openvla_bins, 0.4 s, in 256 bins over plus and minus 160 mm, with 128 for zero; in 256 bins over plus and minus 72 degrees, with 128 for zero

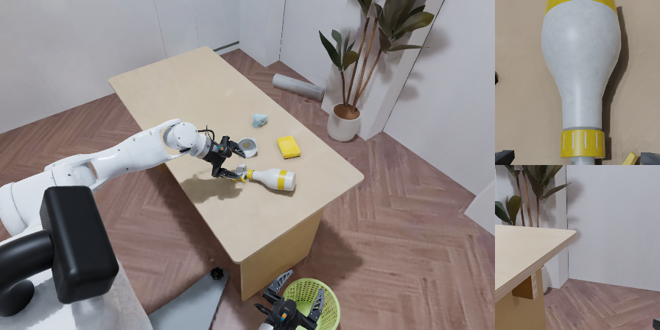R 156 322 826, 56 -54 62, 82 46 -34, 85. L -29 5 1092, 72 37 59, -26 93 -27, 71. Camera 922, 0 -65 -76

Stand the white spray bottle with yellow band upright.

128 128 128 128 128 128 255 150 136 146 112 121 137 173
